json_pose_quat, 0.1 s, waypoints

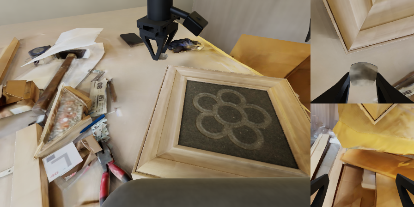R 409 -355 139, 0 0 -100, 82 57 0, 90. L 454 48 94, -1 1 -100, -86 50 2, 35. Base. Camera 65 60 303, 69 0 -72, -1 -100 0
{"right": {"position": [0.409, -0.355, 0.139], "rotation": [0.002, -0.464, -0.886, -0.002], "gripper": 0.090}, "left": {"position": [0.454, 0.048, 0.094], "rotation": [0.005, 0.499, -0.867, -0.007], "gripper": 0.035}, "base": [0.000, 0.000, 0.000]}

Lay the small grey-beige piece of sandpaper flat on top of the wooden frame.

{"right": {"position": [0.408, -0.355, 0.138], "rotation": [0.008, -0.466, -0.885, 0.002], "gripper": 0.089}, "left": {"position": [0.391, 0.000, 0.092], "rotation": [-0.011, 0.504, -0.864, 0.003], "gripper": 0.032}}
